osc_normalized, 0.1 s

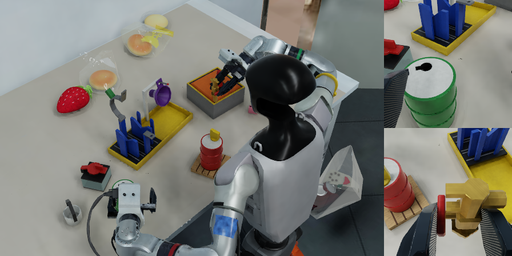R 306 -101 176, 13 84 -53, 99 -16 -1, 30. L 205 278 128, 72 -66 -23, -68 -73 -1, 81. Camera -424 649 1089, 52 -47 -72, -67 -74 0

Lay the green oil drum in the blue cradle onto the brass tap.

[0.000, 0.000, 0.000, 0.000, 0.000, 0.000, 0.56, -0.004, 0.035, -0.024, -0.007, -0.005, 0.025, -0.99]
